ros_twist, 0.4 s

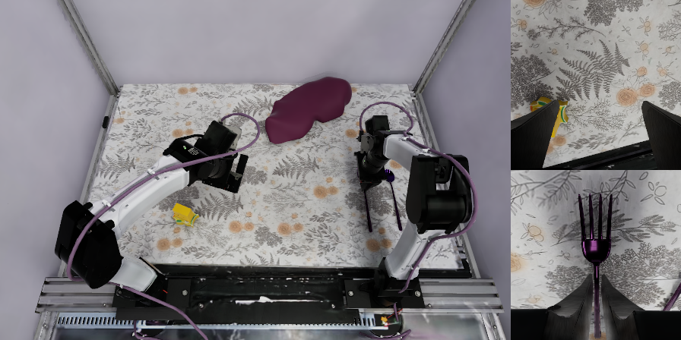R 323 -306 31, 17 -2 -98, 0 -100 2, 7. L 273 126 155, 46 -17 -87, -34 -94 0, 83. Camera -175 25 969, 51 1 -86, 0 -100 -1

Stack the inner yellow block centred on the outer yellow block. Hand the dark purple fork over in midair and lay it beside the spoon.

right_twist: {linear: {x: -0.001, y: 0.000, z: -0.003}, angular: {x: 0.01, y: 0.00, z: 0.00}}
right_gripper: {position: 0.000}
left_twist: {linear: {x: 0.000, y: 0.000, z: 0.000}, angular: {x: 0.00, y: 0.00, z: 0.00}}
left_gripper: {position: 0.084}
